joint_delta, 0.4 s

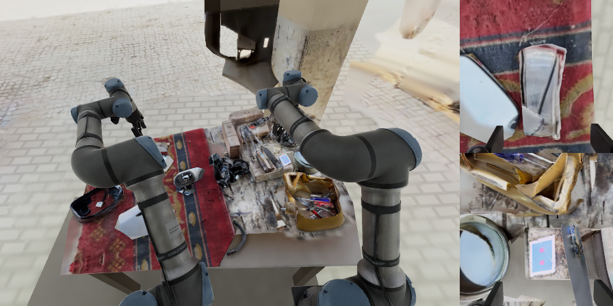R joints -79 -127 -65 -93 89 -183, 680 -284 198, -26 -6 -96, -23 97 0, 88. L joints -66 -145 -45 -83 82 -72, 822 450 137, 2 -14 -99, 99 10 0, 87. Camera -73 33 1000, 65 -3 -76, -5 -100 0

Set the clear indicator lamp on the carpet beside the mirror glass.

L500502509488500500501
